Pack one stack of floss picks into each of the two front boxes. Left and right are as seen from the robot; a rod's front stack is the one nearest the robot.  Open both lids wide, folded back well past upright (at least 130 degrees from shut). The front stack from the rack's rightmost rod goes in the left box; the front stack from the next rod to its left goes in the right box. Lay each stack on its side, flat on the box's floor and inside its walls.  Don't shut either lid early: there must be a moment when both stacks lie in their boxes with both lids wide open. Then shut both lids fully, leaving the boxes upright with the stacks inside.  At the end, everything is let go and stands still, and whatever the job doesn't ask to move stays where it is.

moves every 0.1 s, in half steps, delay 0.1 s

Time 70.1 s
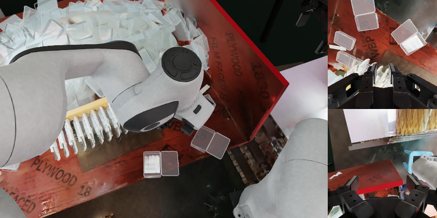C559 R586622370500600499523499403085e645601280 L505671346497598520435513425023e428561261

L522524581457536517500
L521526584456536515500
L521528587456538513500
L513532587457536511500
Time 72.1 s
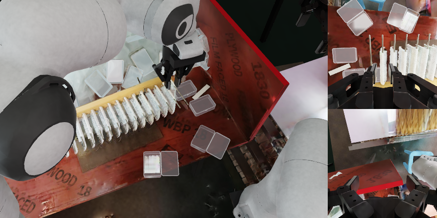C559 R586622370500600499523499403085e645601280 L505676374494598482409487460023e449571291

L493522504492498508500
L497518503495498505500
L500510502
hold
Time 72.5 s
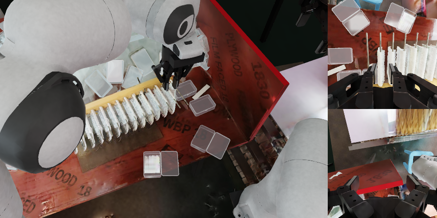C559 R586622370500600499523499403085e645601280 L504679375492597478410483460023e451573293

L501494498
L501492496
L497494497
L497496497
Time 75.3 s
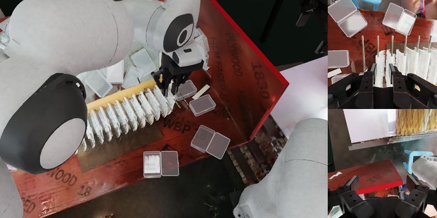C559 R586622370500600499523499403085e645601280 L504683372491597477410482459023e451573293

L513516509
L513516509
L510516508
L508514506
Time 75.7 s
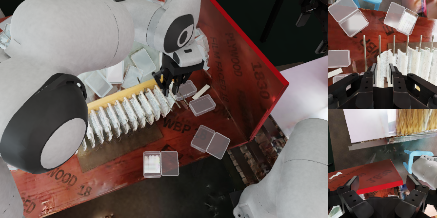C559 R586622370500600499523499403085e645601280 L505684373491597478410483459023e451573294

L503508505
L501502504
hold
L501496504
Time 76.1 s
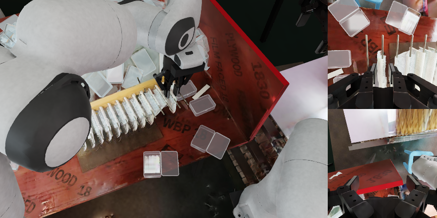C559 R586622370500600499523499403085e645601280 L505685373491597478410483459023e452574294

L501496504
L501496504
L499496502
L499496502
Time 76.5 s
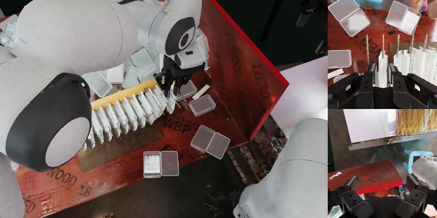C559 R586622370500600499523499403085e645601280 L505685373491597479410483459023e452574294

hold
hold
hold
hold
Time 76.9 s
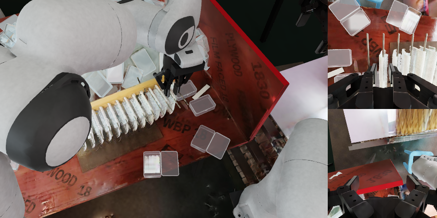C559 R586622370500600499523499403085e645601280 L505685374492597479410483459023e452574294

hold
L499498496498500500477
L499498496498500500477
L500500498498500500481
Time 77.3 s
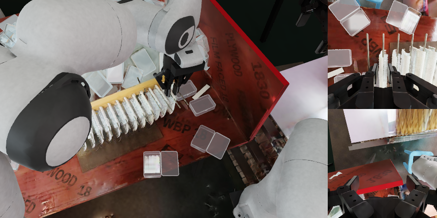C559 R586622370500600499523499403085e645601280 L505685373491597478410483459016e452574294

L500500498500500500484
L500500500500500500485
L500500500500500500485
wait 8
L504496491
L506490482
L516488463
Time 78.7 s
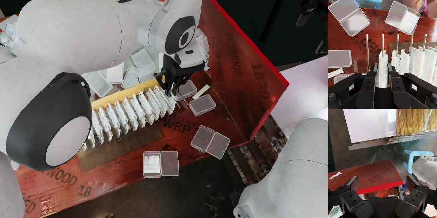C559 R586622370500600499523499403085e645601280 L505685373491597478410483459015e452574294

L522484445
L526482430
L530480421
L532480414
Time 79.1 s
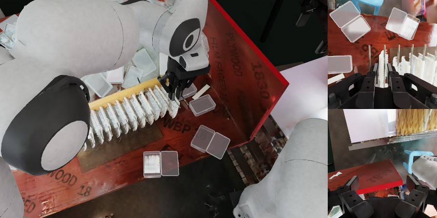C559 R586622370500600499523499403085e645601280 L509684367490597477410481460015e452573292

L532480414
L532480414
L531482416
L528488431518496489490
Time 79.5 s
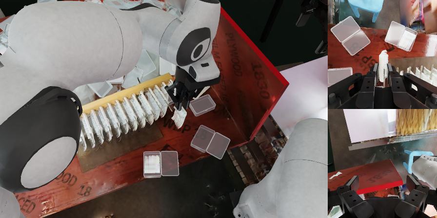C559 R586622370500600499523499403085e645601280 L514681356489596476410480460015e450570287

L526492446533492484490
L527498458544488477490
L527502458550488475490
L515508459550490475490
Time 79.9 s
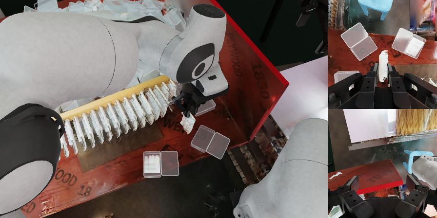C559 R586622370500600499523499403085e645601280 L521681352498599490412494453015e447567281

L503514462550490475490
L498522467550490475490
L495528470549488474490
L497532472547488474490
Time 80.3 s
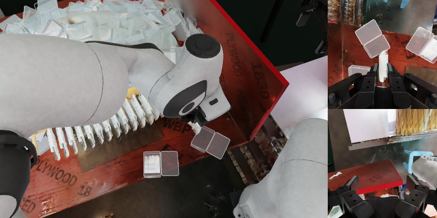C559 R586622370500600499523499403085e645601280 L525685350509599514415515449015e443564275

L500534473543490473490
L500524473532494478490
L503518477526496479490
L503518481520498481490
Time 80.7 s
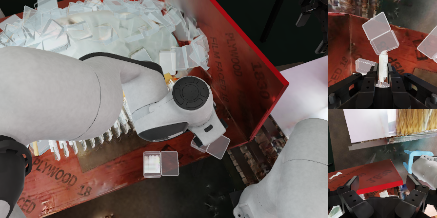C559 R586622370500600499523499403085e645601280 L525690348516593534420532449015e442564275

L508520484519498479490
L506526482516498480490
L509530479516498480490
L515530484516500480490
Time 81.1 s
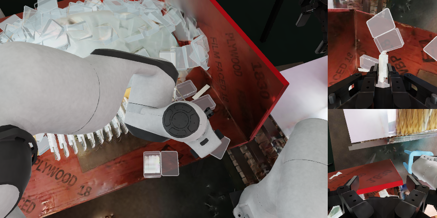C559 R586622370500600499523499403085e645601280 L525692348521587545424543451015e443565277

L520532481516500480490
L524530480514500480490
L526536479518498479490
L524538482520498481490
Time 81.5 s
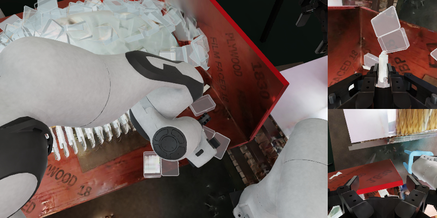C559 R586622370500600499523499403085e645601280 L526696348528579555430556455015e447566280

L523538478520500481490
L519530475513502486490
L512528474509502487490
L506526476508502490490
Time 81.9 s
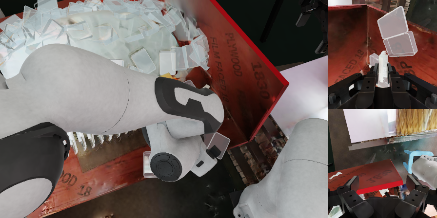C559 R586622370500600499523499403085e645601280 L529700348533570564437567460015e451568281

L503526477510502491490
L500528473510502491490
L497532470510502491490
L494530468509502494490
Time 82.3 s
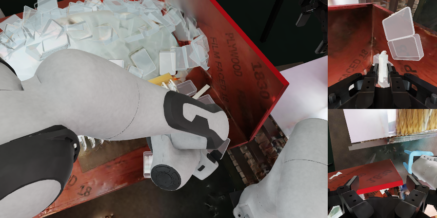C559 R586622370500600499523499403085e645601280 L531701349536563569442573464015e453569282

L490524467505504497490
L488518470
L487514472
L485510473499506502490
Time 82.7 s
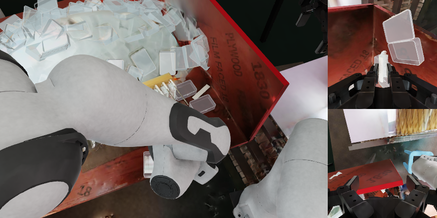C559 R586622370500600499523499403085e645601280 L532703349537560571444575466015e455570282

L485510473499506502490
L486510475
L489504482
L492496492
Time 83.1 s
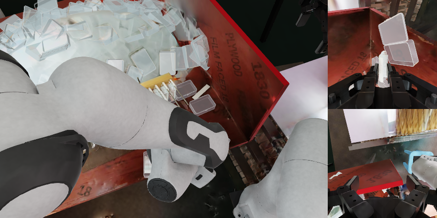C559 R586622370500600499523499403085e645601280 L531705346538561570442574466015e455570282

L496492499
L497490505
L497492505
L497496503
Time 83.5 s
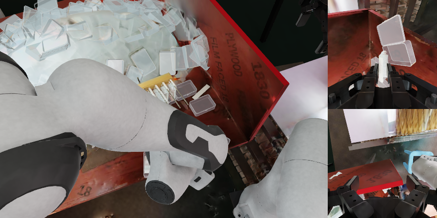C559 R586622370500600499523499403085e645601280 L530705345538561570442575467015e455569281

hold
hold
hold
hold
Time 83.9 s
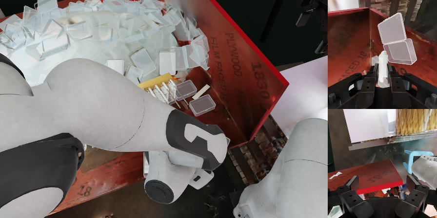C559 R586622370500600499523499403085e645601280 L530704345538560570442575467015e455569281

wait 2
L504518499502500500490
L505530497503502497490
L505532497
L505538497
L508540498
L512536499
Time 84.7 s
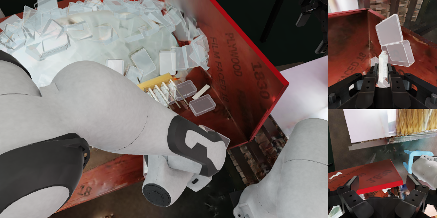C559 R586622370500600499523499403085e645601280 L529707345540559570443576469015e456570282

L516532498
L518530498
L520530497
L521530501496494493490
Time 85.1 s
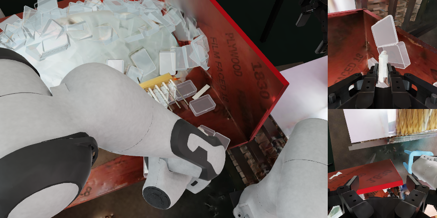C559 R586622370500600499523499403085e645601280 L529710344539559571443576469015e458571283

L520528505492488483490
L520526507486480477490
L519524510482476469490
L517522512480472468490
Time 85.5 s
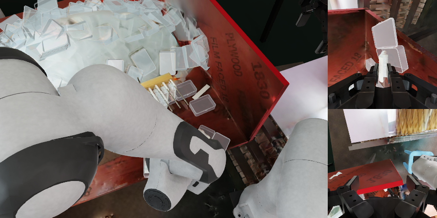C559 R586622370500600499523499403085e645601280 L530712344540559571453579461015e459572284

L516520515479470466490
L514520513486478475490
L513518511490486486490
L515518509494494493490
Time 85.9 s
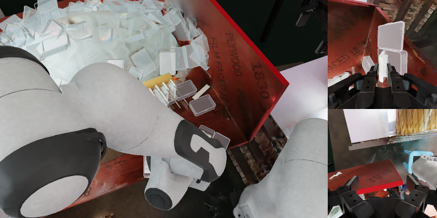C559 R586622370500600499523499403085e645601280 L530712345539559571468581451015e460573285

L514516507497496497490
L514516507
L514516507
L510514508
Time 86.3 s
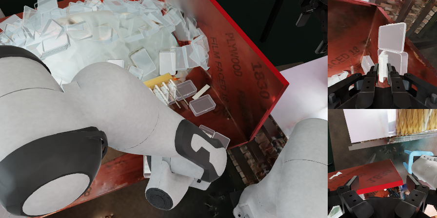C559 R586622370500600499523499403085e645601280 L531713345539558571470581450015e460573286

L508512506
L503506503
hold
hold
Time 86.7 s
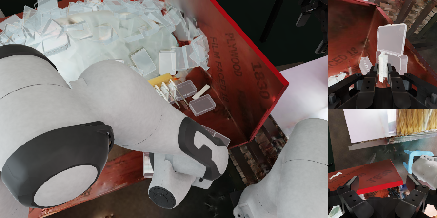C559 R586622370500600499523499403085e645601280 L532715346539559571471581449015e461575288

L498496499
L498496499
L498496499
L498496499
L498496499
L498496499
L498496499
L498496499
L498496499500500500514
L498496499500502500508
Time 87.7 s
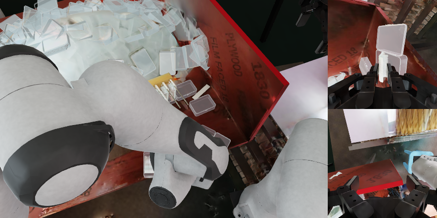C559 R586622370500600499523499403085e645601280 L532715346539559571471581448015e461575288

L498496499500502500508
L498496499
L498496499
L498498499
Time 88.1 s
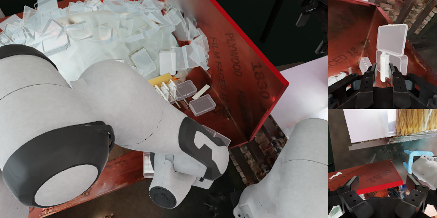C559 R586622370500600499523499403085e645601280 L532715346539559571472581449023e461575288

L497498497
hold
hold
hold
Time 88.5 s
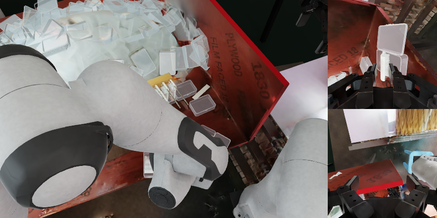C559 R586622370500600499523499403085e645601280 L532714346539559571471581449023e461575288

L495488487
L487476474
L488476476
L489480482
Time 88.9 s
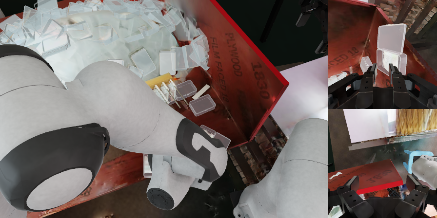C559 R586622370500600499523499403085e645601280 L531712344540558571471581449023e460573286

L493488489
L497496495
L499500496
L501504496
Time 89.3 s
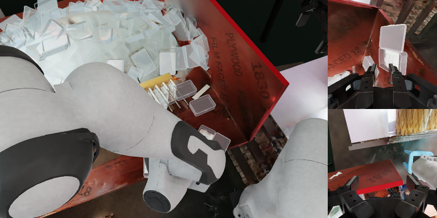C559 R586622370500600499523499403085e645601280 L530711343540558571471581450023e458572285

L501502498
L500502498
hold
hold
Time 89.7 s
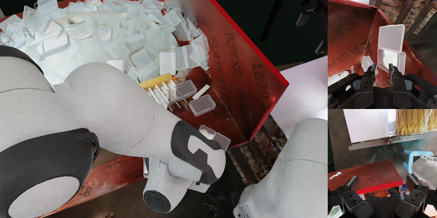C559 R586622370500600499523499403085e645601280 L530711342540559570471581449023e458572284

hold
hold
hold
hold
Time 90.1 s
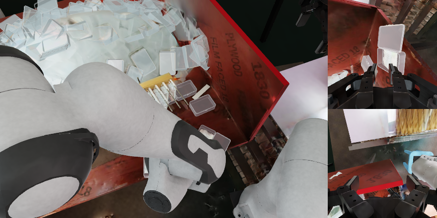C559 R586622370500600499523499403085e645601280 L530711342540559570471581449023e458572284

L519492485506496499540
L534486469509492496540
L553492464513492495540
L562500466513494495540
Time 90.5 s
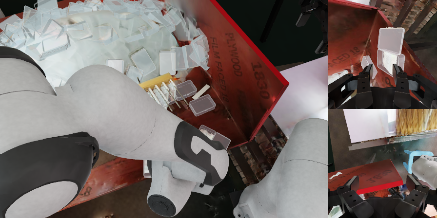C559 R586622370500600499523499403085e645601280 L533710339538558572473582449046e459572283

L558510477511494495539
L549522490509494496530
L536534505508494498521
L526540514508496500512
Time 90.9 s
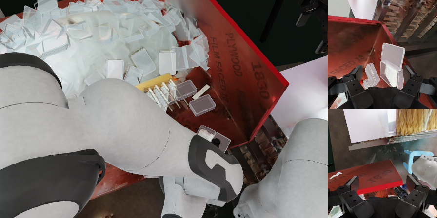C559 R586622370500600499523499403085e645601280 L540708334538554575476584451078e462573282

L521542518506496501500
L519538518506496501500
L518536516
L518532514
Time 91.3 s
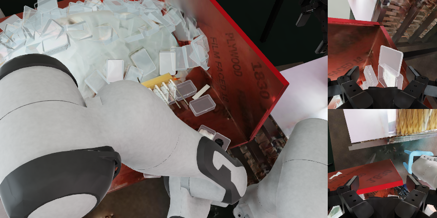C559 R586622370500600499523499403085e645601280 L542712335537553576477585452085e465576284

L518532514
L515526511
L513522509
L510518508
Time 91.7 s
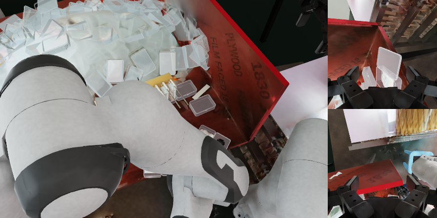C559 R586622370500600499523499403085e645601280 L543714336537554576477584452085e467577285

L510514508
L508514508
L508514508
L507514504
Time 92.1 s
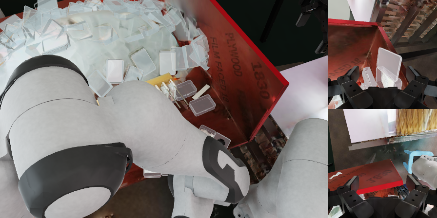C559 R586622370500600499523499403085e645601280 L544715337536553577477585452085e468578286

L505512503
L504506501
hold
L502496501
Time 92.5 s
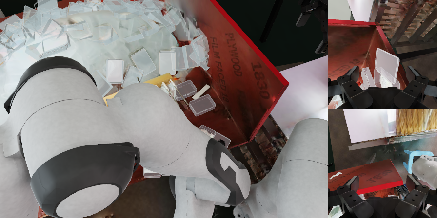C559 R586622370500600499523499403085e645601280 L545717337536552578477585454085e470580287

L500494500
L500494500
L498496500
L498496500
L498496500
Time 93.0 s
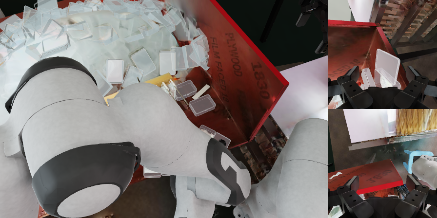C559 R586622370500600499523499403085e645601280 L545717337536552578477586454085e470580287

L498496499
L496496499
L496496499
L499498506
L503498514
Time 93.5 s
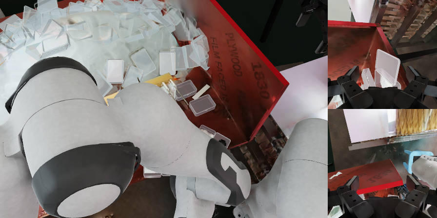C559 R586622370500600499523499403085e645601280 L545717337537552577477586454085e470580287

L509498520
L513500526
L515502527
L515508529
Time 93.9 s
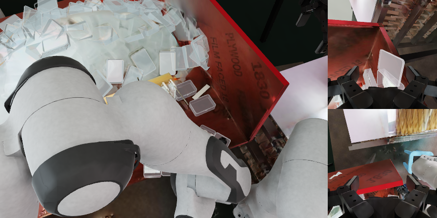C559 R586622370500600499523499403085e645601280 L546715340537550578478586455085e470580288

L512512522
L510516514
L506516509
L505512505495500505500
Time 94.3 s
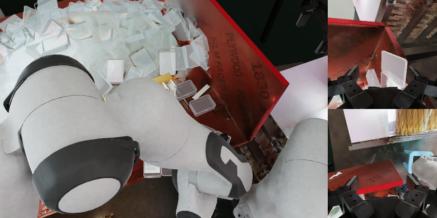C559 R586622370500600499523499403085e645601280 L547714342537549579479587455085e470580288

L505508503495500505500
L503504503495500505500
L503502503495500505500
L501496504495500505500
L501492504495500505500
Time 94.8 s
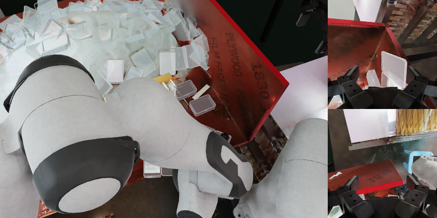C559 R586622370500600499523499403085e645601280 L548714342537549579480587455085e470580288

L499488502495500505500
L497484503495500505500
L495482503495500505500
L493482504496500507500
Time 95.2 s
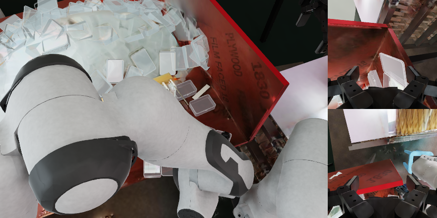C559 R586622370500600499523499403085e645601280 L548712342538549578480587455085e469579288

L489482505496500507500
L487482505496500507500
L484480504496498507500
L479480505496498507500
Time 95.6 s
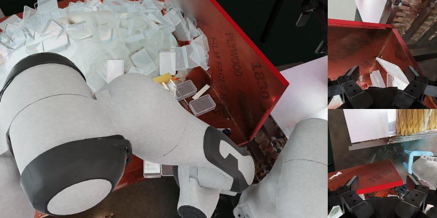C559 R586622370500600499523499403085e645601280 L549709344538549578480587455085e467578287

L474478504496498507500
L469478508496498507500
L464476511496498507500
L456480515498498507500
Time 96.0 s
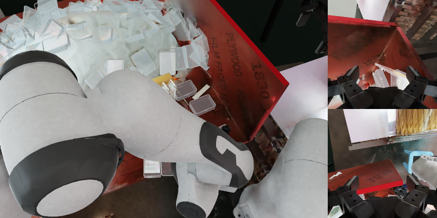C559 R586622370500600499523499403085e645601280 L547706345538549578480587455085e464576286

L451484520498500507500
L446494522498500507500
L444502524496502507500
L444496499493490506500
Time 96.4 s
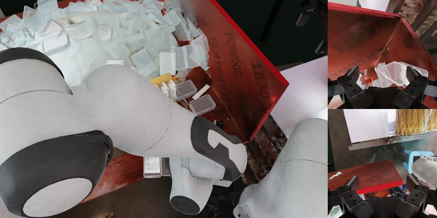C559 R586622370500600499523499403085e645601280 L542704349537549579479587455085e461574286

L446488472489478505500
L439490445488472503500
L435494427491472504500
L440498432495478505500
